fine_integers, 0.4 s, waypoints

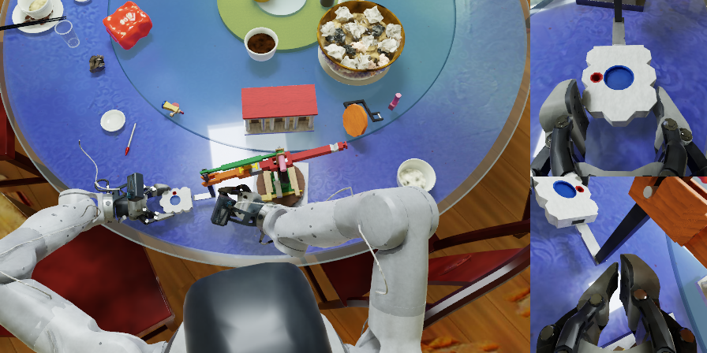R 418 104 84, 52 78 -34, 81 -34 47, 0. L 402 251 39, 18 -95 -26, -98 -19 1, 69. Camera 58 -22 1139, 36 1 -93, 1 -100 -1
41831,10415,8406,-17394,-16323,-16228,0,40170,25122,3886,15680,-12757,11855,6924

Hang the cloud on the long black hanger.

42223,11219,8006,-17457,-16188,-16271,0,40378,24324,3886,15630,-12756,11878,2909
